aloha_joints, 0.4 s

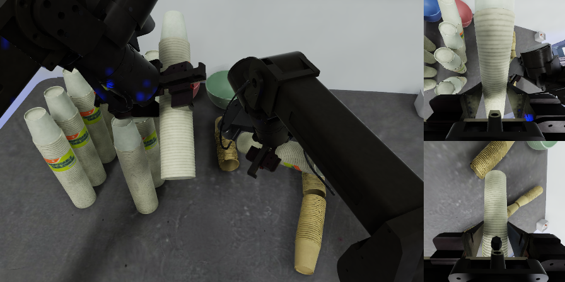R joints 27 135 137 -79 24 -35, 481 -145 154, 34 -27 -90, 78 -46 43, 47. L joints -30 121 149 -83 5 -32, 416 43 303, 42 -37 -83, -8 -92 37, 46. Camera 72 -47 607, 68 7 -73, 10 -100 0
[-0.519, 2.118, 2.608, -1.441, 0.087, -0.564, 0.53, 0.463, 2.359, 2.397, -1.381, 0.420, -0.611, 0.53]

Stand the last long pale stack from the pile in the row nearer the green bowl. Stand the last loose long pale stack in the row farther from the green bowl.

[-0.341, 2.024, 2.546, -1.445, 0.340, -0.428, 0.40, 0.581, 2.330, 2.337, -1.431, 0.523, -0.691, 0.40]
